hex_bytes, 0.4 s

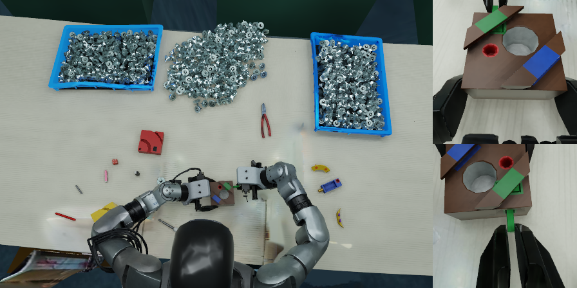R 83 1127 232, -65 75 -7, -1 8 100, 6. L 2 1142 208, 82 57 7, 8 1 -100, 72. Camera 1158, 1 95 31, 100 -1 0

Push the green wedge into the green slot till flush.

80D80C8117F9819719FC281481081C7F780E80A9D2
